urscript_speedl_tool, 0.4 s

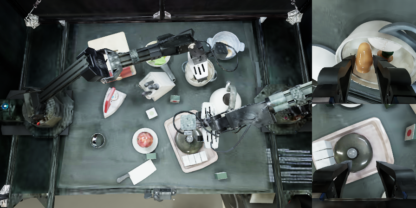R 141 841 114, -34 94 0, 0 0 100, 47. L 176 884 338, 36 92 -18, -15 25 96, 28. Camera 925, -1 97 24, 100 1 0

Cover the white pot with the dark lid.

speedl(in_tool([0.015, -0.061, 0.059, 0.00, 0.00, 0.00]), a=5) # right
rq_move(65) # right
speedl(in_tool([0.001, -0.002, 0.000, 0.01, 0.00, 0.01]), a=5) # left
rq_move(111) # left
